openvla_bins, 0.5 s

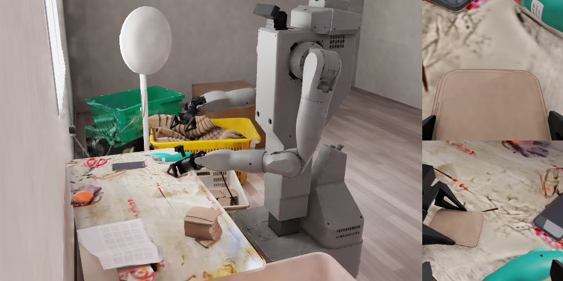R -169 -64 2327, -46 66 -59, -86 -18 47, 89. L -183 146 2218, -67 27 69, 65 -23 72, 82. Camera 919, 0 -94 -34

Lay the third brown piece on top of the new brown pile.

128 128 128 128 128 128 252 128 127 127 129 130 128 255
